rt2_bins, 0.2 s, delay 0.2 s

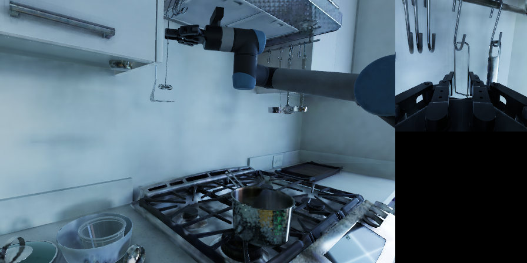R 835 356 613, 52 86 0, 86 -52 -1, 21. Camera 228 743 371, 76 -64 -8, -64 -77 4

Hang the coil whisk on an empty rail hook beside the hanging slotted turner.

0 128 128 126 128 128 128 255
